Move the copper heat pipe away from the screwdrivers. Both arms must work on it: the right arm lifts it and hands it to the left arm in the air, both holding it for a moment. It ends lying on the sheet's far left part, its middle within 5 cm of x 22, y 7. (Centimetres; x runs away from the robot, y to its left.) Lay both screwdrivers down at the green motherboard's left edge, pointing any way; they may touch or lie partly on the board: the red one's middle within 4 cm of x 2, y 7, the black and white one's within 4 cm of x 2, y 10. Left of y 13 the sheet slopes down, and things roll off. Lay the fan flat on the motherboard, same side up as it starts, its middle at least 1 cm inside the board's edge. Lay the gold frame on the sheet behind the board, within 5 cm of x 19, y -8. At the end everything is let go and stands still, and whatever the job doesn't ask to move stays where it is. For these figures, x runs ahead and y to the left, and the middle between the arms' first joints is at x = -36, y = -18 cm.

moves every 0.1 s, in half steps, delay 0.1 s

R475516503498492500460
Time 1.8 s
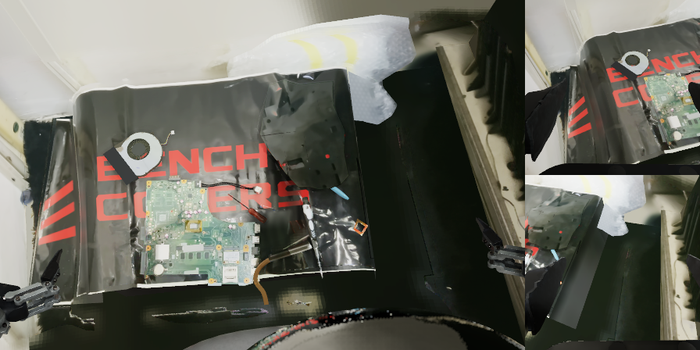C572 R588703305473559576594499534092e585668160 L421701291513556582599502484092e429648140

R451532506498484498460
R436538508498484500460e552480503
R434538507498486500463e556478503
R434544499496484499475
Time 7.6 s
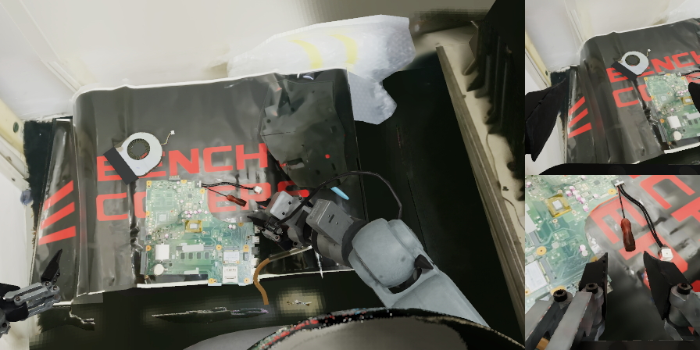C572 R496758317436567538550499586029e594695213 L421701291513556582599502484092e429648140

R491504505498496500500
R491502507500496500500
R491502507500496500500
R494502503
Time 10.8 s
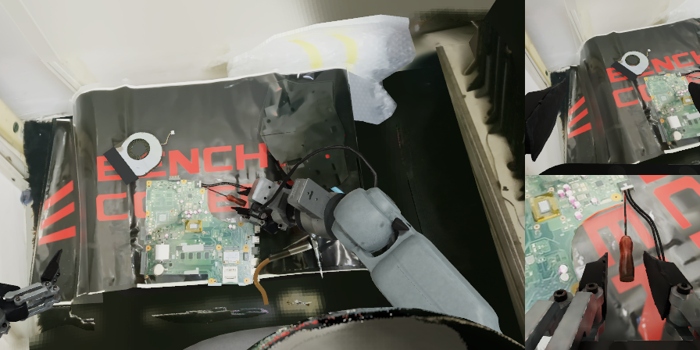C572 R488766323432567529538499593029e592696229 L421701291513556582599502484092e429648140

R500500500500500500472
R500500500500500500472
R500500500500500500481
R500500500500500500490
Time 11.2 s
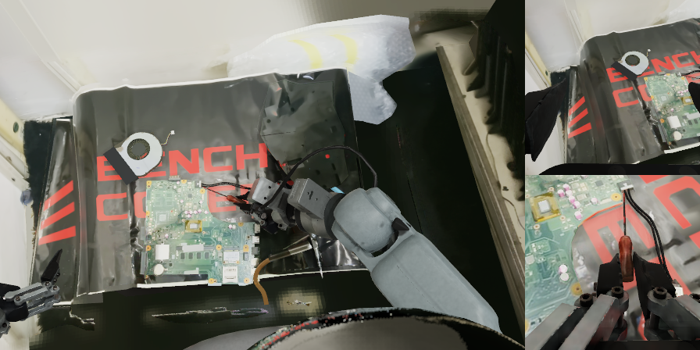C572 R488766323432567529538499593011e592696229 L421701291513556582599502484092e429648140

R500500500500500500490
R500500500500500500490
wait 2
R500488500
R500476500
R492452499
R486438496
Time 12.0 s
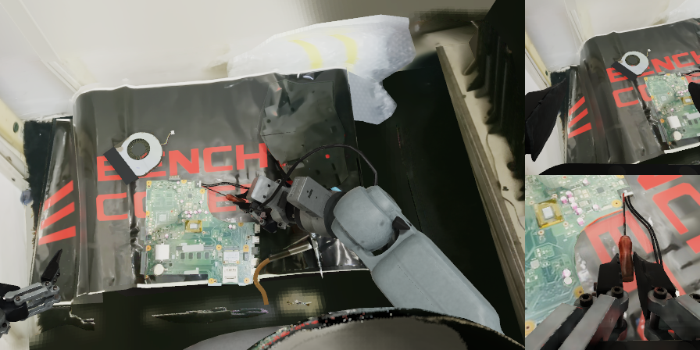C572 R488763323432567528538499593011e592696229 L421701291513556582599502484092e429648140

R486454498
R496484499
hold
hold
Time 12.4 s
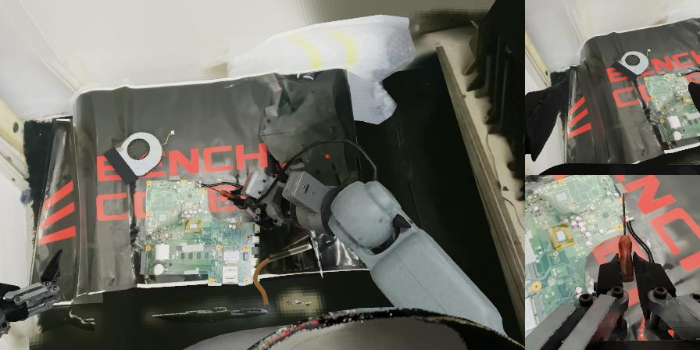C572 R486756322431567529538499593011e592696229 L421701291513556582599502484092e429648140

R473498490
R444496482
R442494480
R444492484
R439496486
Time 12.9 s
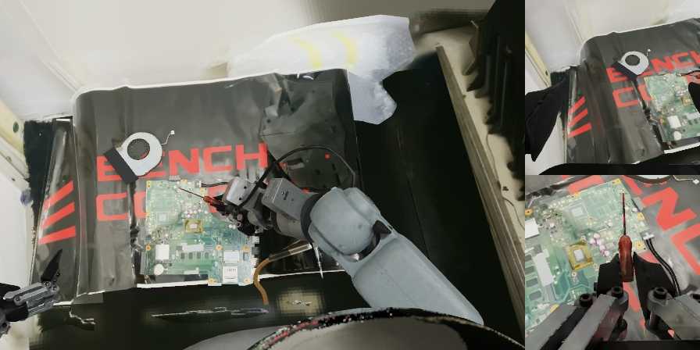C572 R478756320432567529538499593011e587698229 L421701291513556582599502484092e429648140

R423492476
R450496483
R451496485e482502514
R441498486e475504519
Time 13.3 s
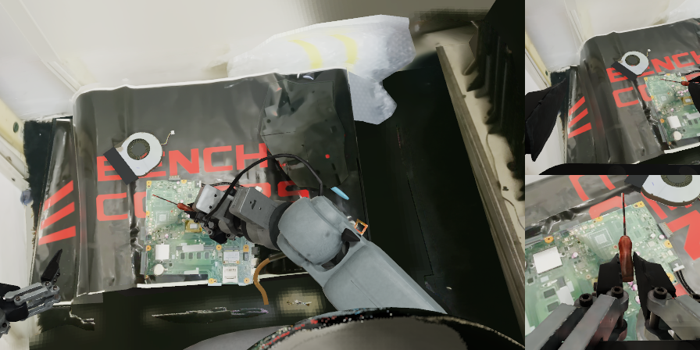C572 R466755316432567529538499592011e580699229 L421701291513556582599502484092e429648140

R425494476
R448496483
R451508485
R443518486
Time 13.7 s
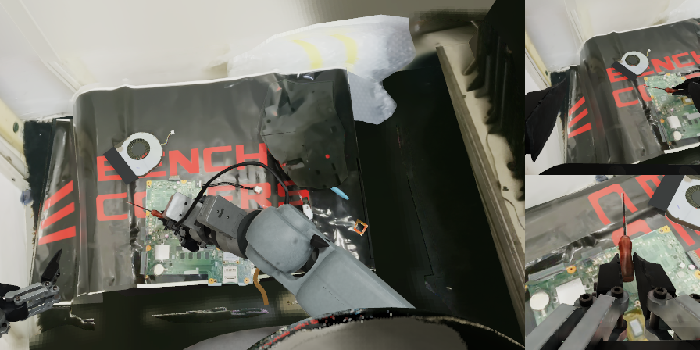C572 R455754313432567529538499593011e574700231 L421701291513556582599502484092e429648140

R440516478e473500519
R459524487e491498525
R476538495
R487538494
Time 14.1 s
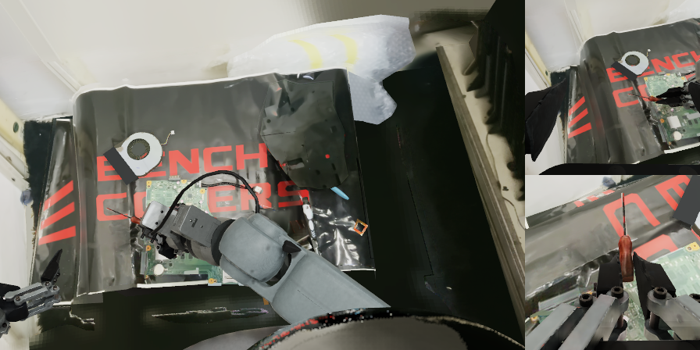C572 R445759310431567529538499593011e569700234 L421701291513556582599502484092e429648140

R493528495
R498520502e513496524
R498514502500500502490e516496530
R502508502502498500516
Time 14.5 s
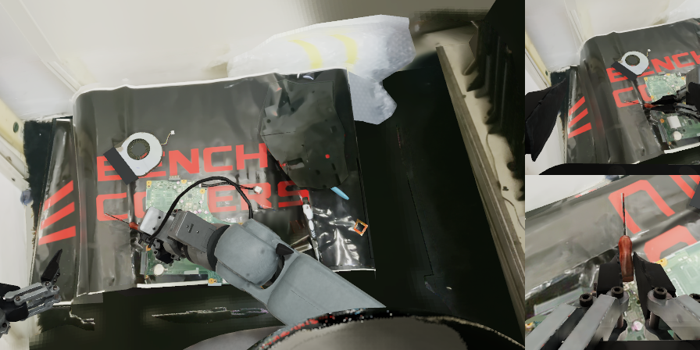C572 R444764309431567528538500592011e569700236 L421701291513556582599502484092e429648140

R502504500500500500516
R500482500500500500513
R500466502500500500505e519494525
R510440497e537492523
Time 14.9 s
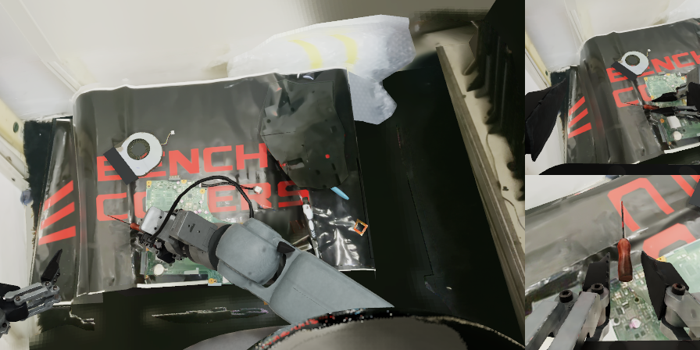C572 R444763309431567528538501593025e571700238 L421701291513556582599502484092e429648140

R527424494
R515446494
R501478496
hold
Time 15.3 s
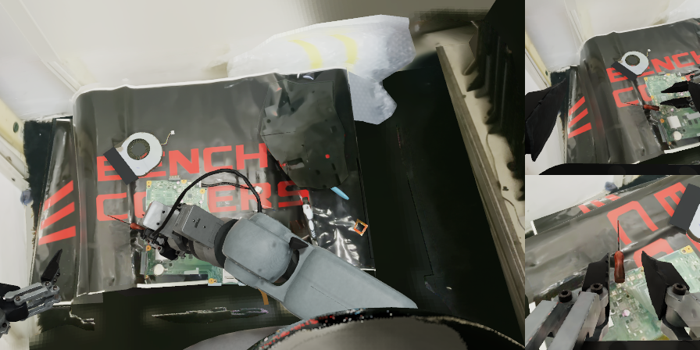C572 R447752309431567528538500593025e577699240 L421701291513556582599502484092e429648140

hold
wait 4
R527498508498516498505
R556496516496534497505
R565492513496534499500
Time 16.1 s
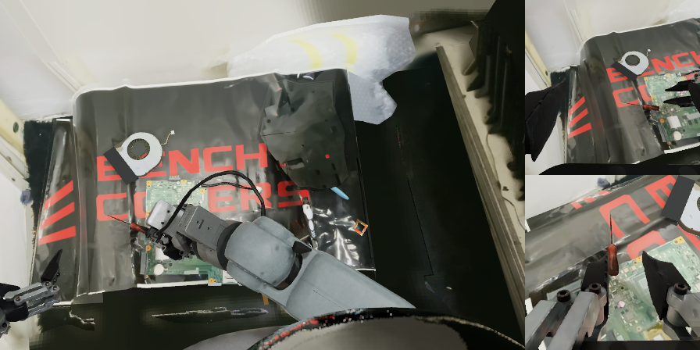C572 R451752310434568533545500589028e578699238 L421701291513556582599502484092e429648140

R567490511498528500500e571482530
R572490518499524496500e573480540
R541490513503512494500
R537490507502514498500
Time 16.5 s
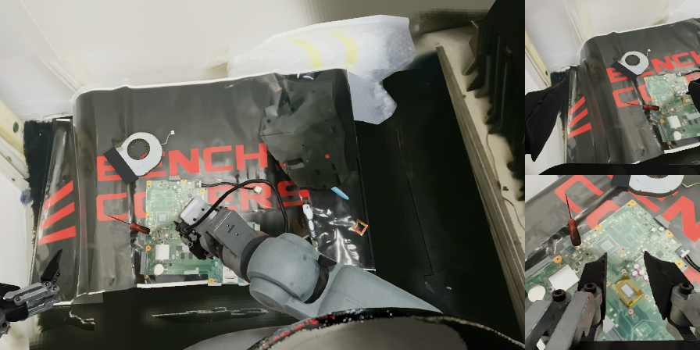C572 R465752313443570544563502578030e588697236 L421701291513556582599502484092e429648140

R556494507500520500500
R573500510498526500500
R543498508498516500500e523492495
R544498506498516500500e526490501
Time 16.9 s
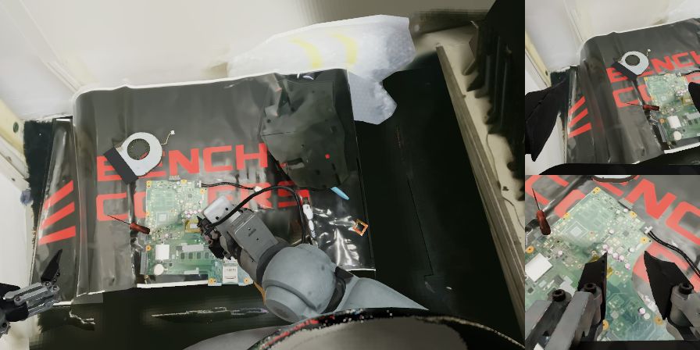C572 R476751314451571550573502569030e592696229 L421701291513556582599502484092e429648140

R561496512500522498500
R570500505498526498500
R542500502498516500500
R544500502500516500500e525490497
